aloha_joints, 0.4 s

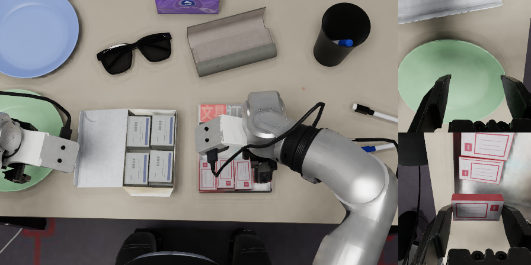R joints -99 -42 99 5 34 49 72, 251 -110 60, -25 -10 -96, 96 8 -26, 53. L joints -97 91 -102 -1 -14 5 -71, 247 272 79, -1 0 -100, -99 17 1, 57. Camera 94 -10 905, 24 1 -97, 3 -100 0
[-1.685, 1.584, -1.784, -0.018, -0.252, 0.091, -1.245, 0.70, -1.722, -0.736, 1.723, 0.093, 0.589, 0.847, 1.255, 0.64]

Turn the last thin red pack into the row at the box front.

[-1.685, 1.584, -1.784, -0.018, -0.252, 0.091, -1.245, 0.69, -1.677, -0.712, 1.707, 0.132, 0.605, 0.865, 1.217, 0.46]
